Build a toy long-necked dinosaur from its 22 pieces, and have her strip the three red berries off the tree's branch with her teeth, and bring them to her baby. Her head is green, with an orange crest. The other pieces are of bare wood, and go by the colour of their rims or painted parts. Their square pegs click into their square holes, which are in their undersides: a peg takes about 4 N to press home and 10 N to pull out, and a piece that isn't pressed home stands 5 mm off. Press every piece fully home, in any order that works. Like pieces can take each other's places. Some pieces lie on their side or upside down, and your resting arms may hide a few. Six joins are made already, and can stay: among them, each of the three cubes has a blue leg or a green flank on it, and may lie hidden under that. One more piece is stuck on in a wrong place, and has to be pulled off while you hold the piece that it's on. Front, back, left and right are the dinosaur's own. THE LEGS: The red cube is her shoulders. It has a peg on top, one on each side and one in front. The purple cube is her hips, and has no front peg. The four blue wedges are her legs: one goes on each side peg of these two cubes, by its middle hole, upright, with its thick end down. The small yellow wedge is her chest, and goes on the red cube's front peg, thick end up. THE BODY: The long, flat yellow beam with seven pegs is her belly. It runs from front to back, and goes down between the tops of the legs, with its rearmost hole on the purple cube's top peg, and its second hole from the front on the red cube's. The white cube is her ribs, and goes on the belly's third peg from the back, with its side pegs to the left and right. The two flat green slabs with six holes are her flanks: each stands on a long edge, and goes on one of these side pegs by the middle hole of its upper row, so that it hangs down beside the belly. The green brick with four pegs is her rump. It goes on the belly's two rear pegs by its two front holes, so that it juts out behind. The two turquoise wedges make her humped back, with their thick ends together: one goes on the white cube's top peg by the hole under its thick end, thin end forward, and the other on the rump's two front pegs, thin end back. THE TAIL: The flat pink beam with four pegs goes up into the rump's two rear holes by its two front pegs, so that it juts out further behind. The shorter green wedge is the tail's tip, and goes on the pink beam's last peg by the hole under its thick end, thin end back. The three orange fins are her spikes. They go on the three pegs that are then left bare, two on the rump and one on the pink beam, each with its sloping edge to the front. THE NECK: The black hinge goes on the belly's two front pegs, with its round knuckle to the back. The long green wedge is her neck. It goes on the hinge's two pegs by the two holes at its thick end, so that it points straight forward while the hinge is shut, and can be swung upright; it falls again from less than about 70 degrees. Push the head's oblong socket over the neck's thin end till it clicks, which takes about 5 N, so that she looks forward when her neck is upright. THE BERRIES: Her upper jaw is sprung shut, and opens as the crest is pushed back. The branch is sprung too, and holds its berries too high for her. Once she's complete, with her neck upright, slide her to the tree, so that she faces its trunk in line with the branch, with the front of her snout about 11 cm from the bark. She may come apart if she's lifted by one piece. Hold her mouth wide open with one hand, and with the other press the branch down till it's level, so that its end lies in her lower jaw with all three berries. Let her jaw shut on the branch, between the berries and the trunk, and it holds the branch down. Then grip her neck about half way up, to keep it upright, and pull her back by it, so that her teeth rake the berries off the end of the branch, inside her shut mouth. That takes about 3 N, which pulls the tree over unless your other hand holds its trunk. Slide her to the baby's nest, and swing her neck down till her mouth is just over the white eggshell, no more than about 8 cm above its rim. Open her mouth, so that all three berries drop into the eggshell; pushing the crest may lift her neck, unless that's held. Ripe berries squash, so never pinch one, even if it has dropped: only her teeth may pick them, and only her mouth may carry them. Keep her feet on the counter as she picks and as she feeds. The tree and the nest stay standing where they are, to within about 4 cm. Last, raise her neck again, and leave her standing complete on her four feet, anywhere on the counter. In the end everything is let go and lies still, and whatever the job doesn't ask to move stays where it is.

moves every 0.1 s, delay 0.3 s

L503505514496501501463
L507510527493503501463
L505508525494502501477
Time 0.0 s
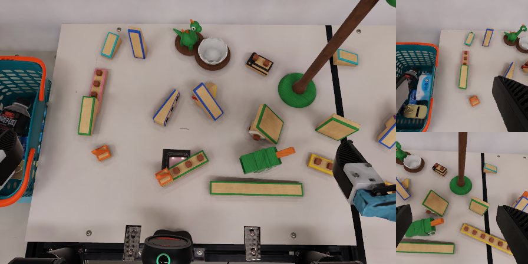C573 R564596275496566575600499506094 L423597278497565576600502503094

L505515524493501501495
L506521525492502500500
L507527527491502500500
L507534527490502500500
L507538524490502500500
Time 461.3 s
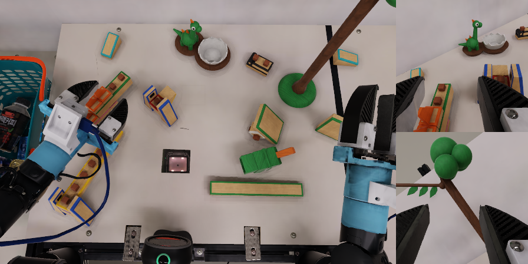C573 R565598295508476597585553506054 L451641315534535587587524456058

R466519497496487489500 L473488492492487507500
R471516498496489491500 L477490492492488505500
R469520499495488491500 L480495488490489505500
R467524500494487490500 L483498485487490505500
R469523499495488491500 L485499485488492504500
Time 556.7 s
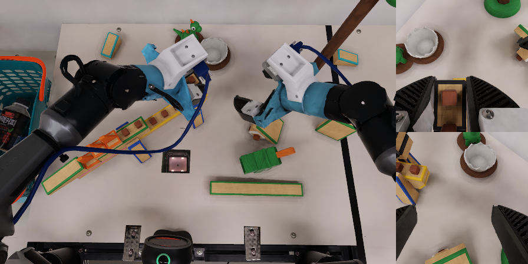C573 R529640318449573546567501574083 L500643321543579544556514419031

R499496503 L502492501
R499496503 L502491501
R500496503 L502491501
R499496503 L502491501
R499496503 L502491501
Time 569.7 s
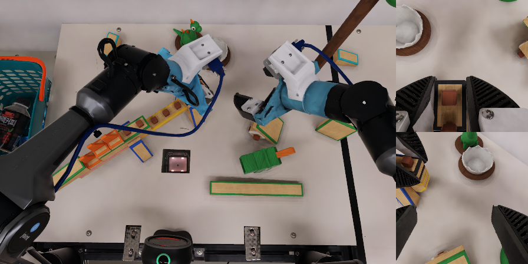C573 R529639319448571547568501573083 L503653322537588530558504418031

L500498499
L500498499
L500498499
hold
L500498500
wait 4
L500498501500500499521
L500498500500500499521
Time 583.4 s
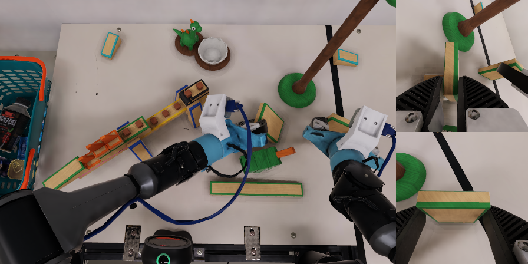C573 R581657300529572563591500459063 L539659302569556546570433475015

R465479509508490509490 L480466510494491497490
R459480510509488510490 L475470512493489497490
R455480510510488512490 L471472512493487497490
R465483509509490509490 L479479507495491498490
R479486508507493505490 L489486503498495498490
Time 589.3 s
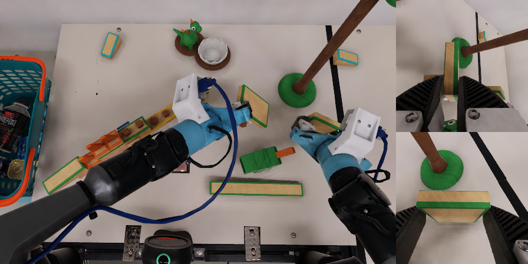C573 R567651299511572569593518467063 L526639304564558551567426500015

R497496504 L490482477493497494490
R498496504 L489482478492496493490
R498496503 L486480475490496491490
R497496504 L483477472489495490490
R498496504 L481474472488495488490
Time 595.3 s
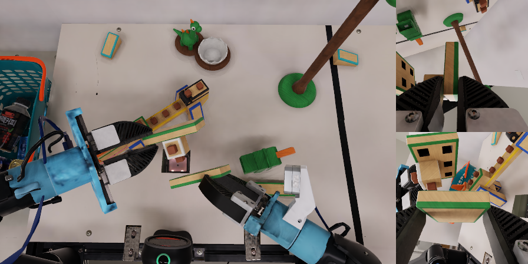C573 R505623266416514552533590529063 L483615284584535541473462588015

R496487496503497504490
R496488497503498503490
R496489497503498503490
R497489498504498503490
R497490498504498502490
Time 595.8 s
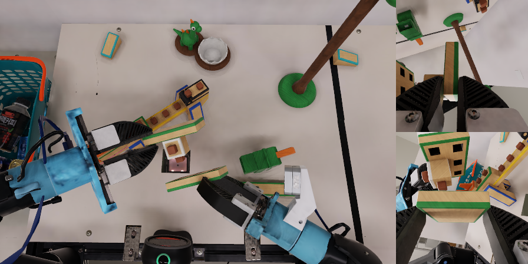C573 R504621265415511551529591529063 L483615284584535541473462588015

R496490497504498502490
R496490497503498502490
R497491498503498502490
R497492498503498502490
R497491498503498502490
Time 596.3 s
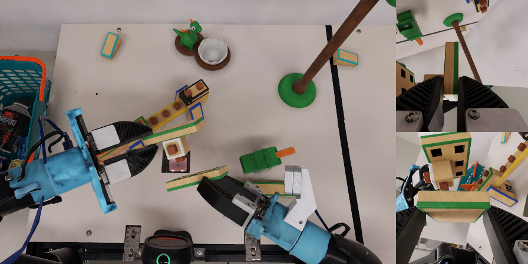C573 R504620265414510551528591530063 L483615284584535541473462588015

R497491498503498502490
R497491498503498502490
R497491497503498502490
R497490497503498503490
R497490497503498503490
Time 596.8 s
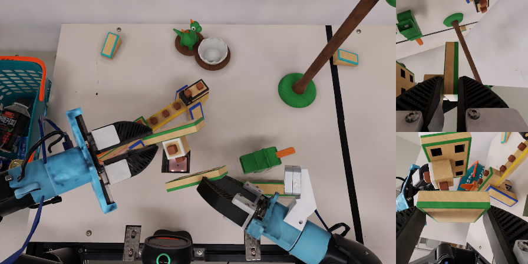C573 R504620265414511551529591529063 L483615284584535541473462588015

R496490497503498502490
R496490497503498502490
R497491498503498502490
R498491498503498502490
R497491498503498502490
R497490498503498502490
R496489497503498503490
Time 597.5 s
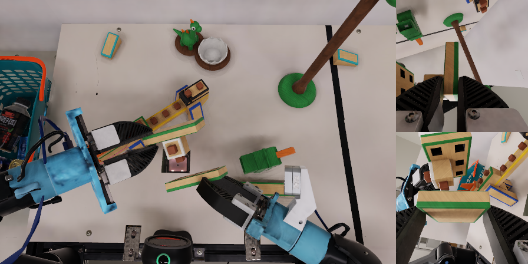C573 R504621265414511551529591529063 L483615284584535541473462588015

R496489497503498503490
R497489498504498503490
R497490498503498502490
R496490497503498502490
R496490497503498502490
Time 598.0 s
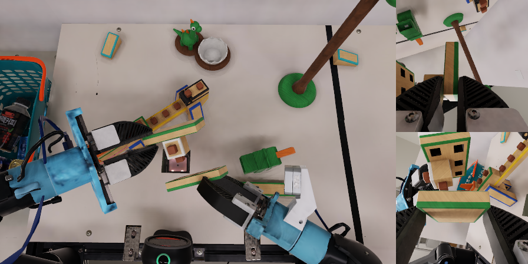C573 R504621265414511551529591529063 L483615284584535541473462588015

R497490498504498502490
R498491499503499502490
R498493499
R499498500501500500490
R500500500
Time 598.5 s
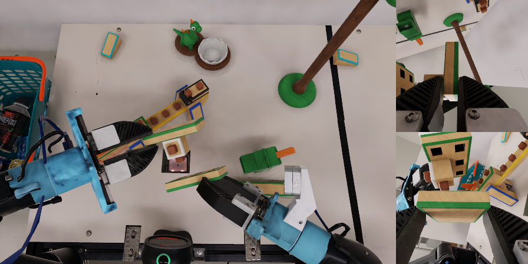C573 R504620265414510550528591529063 L483615284584535541473462588015

hold
R499497499
R498495499
R498494499
R498494499
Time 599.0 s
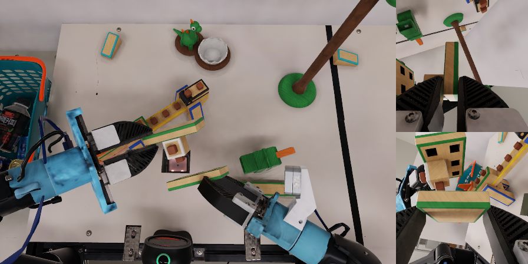C573 R505622265415512551529591528063 L483615284584535541473462588015

R498494499
R498494499
R498494499
R497493498
R497493498
R497493498
R496493497
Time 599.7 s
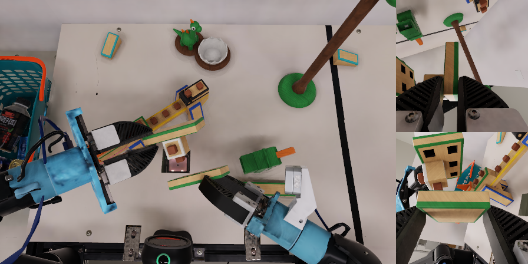C573 R505622266415512552530591527063 L483615284584535541473462588015

R497493498
R497493498
R497493497
R496493497
R496493497
R497493498
R497493498
R497493498
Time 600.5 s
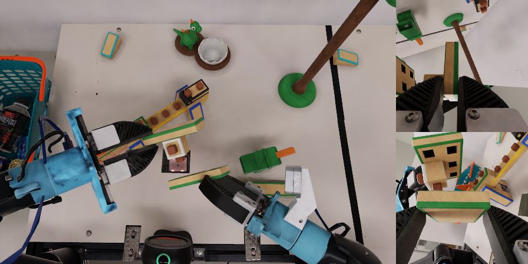C573 R505622266415512552530591527063 L483615284584535541473462588015

R497493497
R497493497
R497493497
R497493498
R497493498
R497493498
R497492497
R496492497502498502490
R497493498
R498495499501499501490
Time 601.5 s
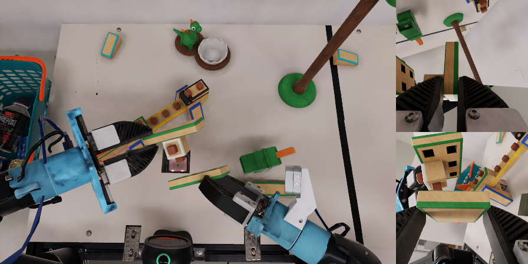C573 R505622266415512552530591528063 L483615284584535541473462588015

R500499500500500500490
R500500500
R500500501
hold
R500498500
R499496499
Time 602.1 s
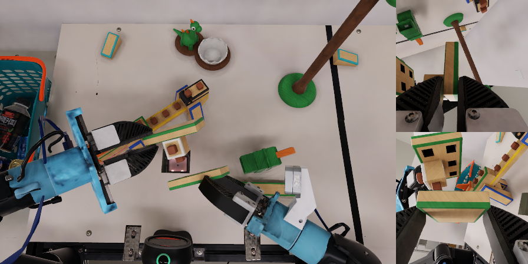C573 R505623266416513552531592526063 L483615284584535541473462588015

R498495498
R498495498
R498495498
R498495498
R498494498
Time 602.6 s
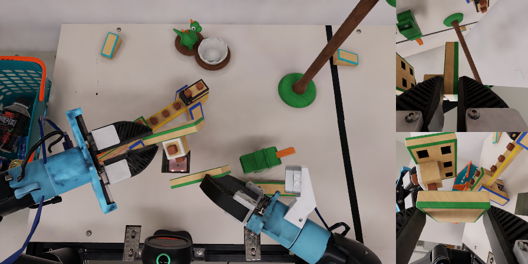C573 R506624266416514552531591526063 L483615284584535541473462588015

R498494498
R497494498
R498494498
R498494498
R498494499
R498494498
R498494498 L502500499499501501490
R497494498 L504499498
R495479501504499504490 L503498499
R492465504506499506490
R492461505506499506490 L499499502
R492457506507499507490 L498500503
R491456507506499507490 L498500503
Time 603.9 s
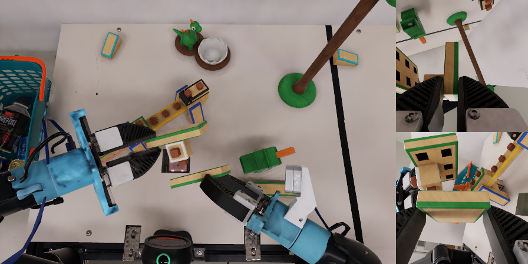C573 R505621267416512553529592527063 L484614282585535539475463589015

R490453508507499507490 L498500503
R492462505506499506490 L498500502
R493459506506499507490
R493452507507499508490 L502503496
R492443509508500510490 L503503494499503501490
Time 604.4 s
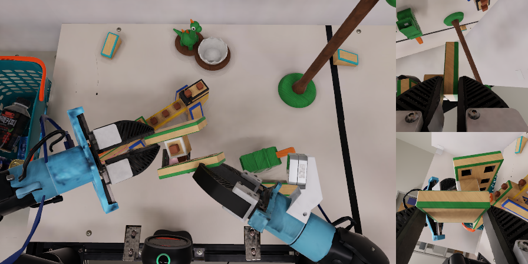C573 R501606269415502552522592533063 L483613285584535542472462588015

R494453505507499508490 L502504494499503501490
R494456505507499508490 L502504495499503501490
R493453505507499508490 L501504496
R491449505508499509490 L499504499
R493459503507499507490 L499503500
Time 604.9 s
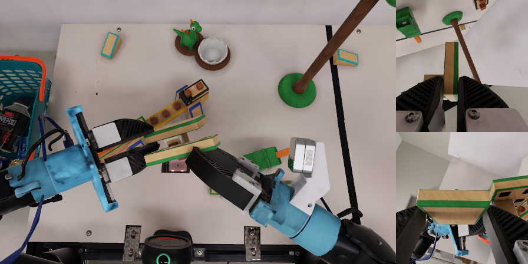C573 R499593273415492552515591538063 L484613284585535540473463589015

R493459500509499509490 L498503500
R491456498510498512490 L498503500
R490449497512498514490 L498503500
R496473490509498512490 L498503501
R501499483507498508490 L498503501
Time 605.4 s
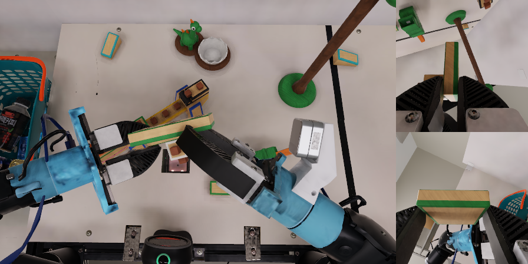C573 R496580276416482552507590544063 L484613283585535539475463589015

R504521480504499504490 L498503501
R507529481502500501490 L498503501
R510528483501500499490 L498503500
R511526484500500498490 L498503500
R509514487 L498503501
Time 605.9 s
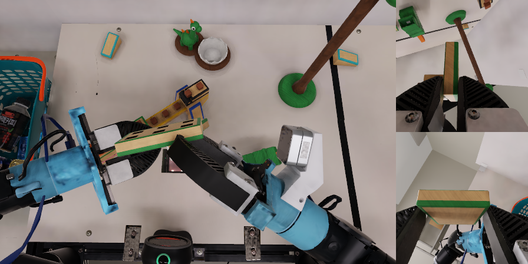C573 R494584271417475549501588547063 L484613283585535539475463589015

R508516489500499498490 L498503501
R509521489499499496490 L498503500
R510529488498499495490 L498503500
R507521490499499496490 L498503501
R507522492498499494490 L498503501
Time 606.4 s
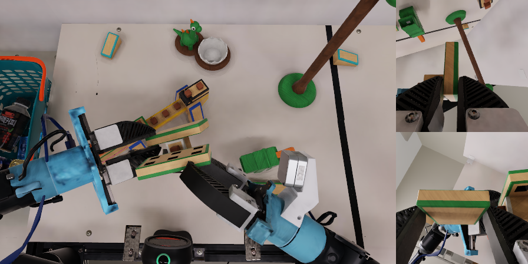C573 R498597267415482550506590543063 L484613283585535539475463589015

R507521493497499493490 L498503500
R507523493497499492490 L498503500
R507522495497500492490 L498503501
R505512496499500495490 L498503501
R504508499499500496490 L498503500
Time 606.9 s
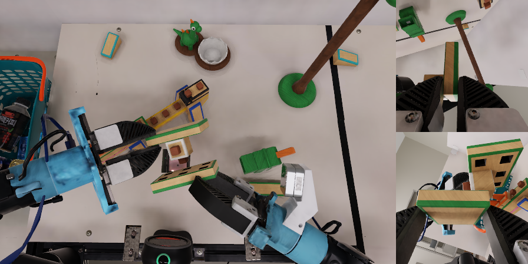C573 R501611264413497550517592536063 L484613283585535539475463589015

R503506500499499497490 L498503500
R503505501499499497490 L498503501
R502504500 L498503501
R501504500500499498490 L498503500
R501503501500499498490 L498503500
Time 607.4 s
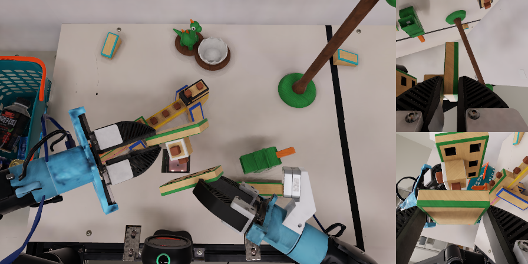C573 R502617264413505550524592532063 L484613283585535539475463589015

R500502501500499499490 L498503501
R500501500500499499490 L498503501
R499497499 L498503500
R498496498 L498503500
R498495499 L498503501
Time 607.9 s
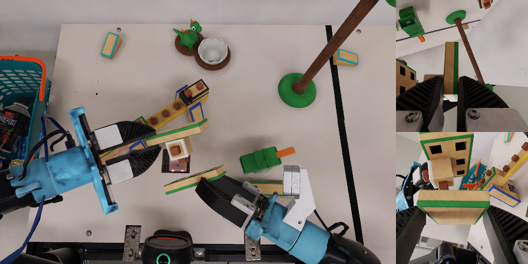C573 R503620265414510550528591531063 L484613283585535539475463589015

R499495499 L498503500
R499495499 L498503500
R498495499 L498503501
R498495499 L498503501
R498495499 L498503500
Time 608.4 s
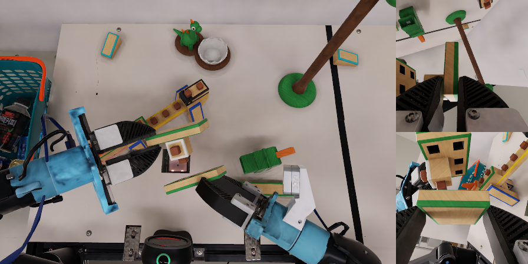C573 R504620265414510550528591530063 L484613283585535539475463589015

R498494498 L498503500
R498494498 L498503501
R498494499 L498503501
R499495499 L498503501
R499494499 L498503501
R500492498503501501490 L498503500
R501490497504504501490 L498503500
R500491500504504500490 L498503500
R500492504503503501490 L498502500
R500491505502501501490 L498503500
R498489504503499501490 L498502500
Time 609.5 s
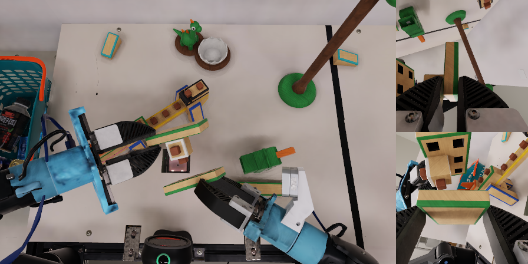C573 R503621265415511552530591529063 L484613283585535539475463589015

R497487505503499502490 L499502500
R495487505504499502490 L499502500
R494487504503499503490 L499502500
R495486504503499503490 L499502500
R495486505503499503490 L499502500
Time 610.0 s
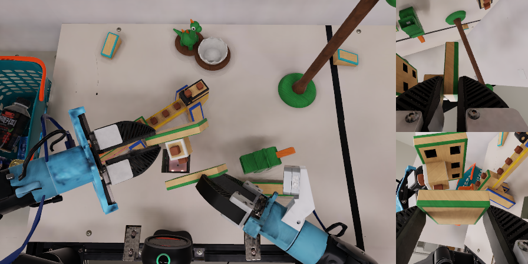C573 R504621266416512553531591529063 L484614283585535539475463589015

R495486505503499503490 L499502500
R495487503503499503490 L499502500
R496487501503499503490
R497488501503499503490
R497488500504499503490
